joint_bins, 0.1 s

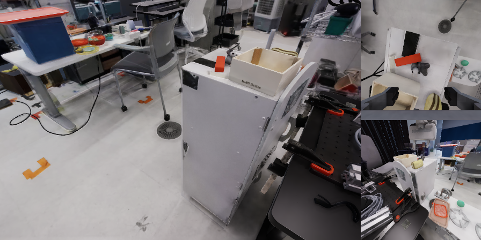R joints 11 34 -15 -104 12 126 20, 609 -20 116, -18 3 -98, 25 -96 -8, 75. Camera 360 537 239, 50 -57 -65, -75 -66 -1

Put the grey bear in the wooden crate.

127 133 129 137 128 122 126 252
